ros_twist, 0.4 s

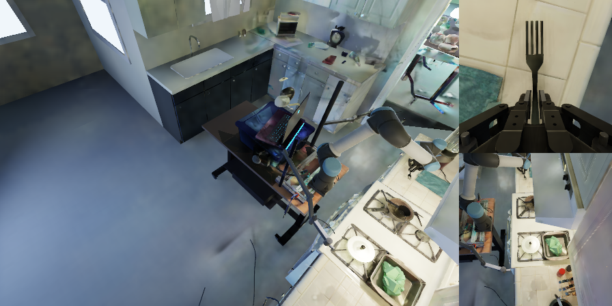R 388 550 63, 0 0 -100, -98 -22 0, 10. Camera 203 -1107 1412, -48 43 -77, 67 75 0

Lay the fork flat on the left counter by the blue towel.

twist: {linear: {x: 0.001, y: 0.061, z: -0.054}, angular: {x: 0.00, y: 0.00, z: -0.01}}
gripper: {position: 0.000}
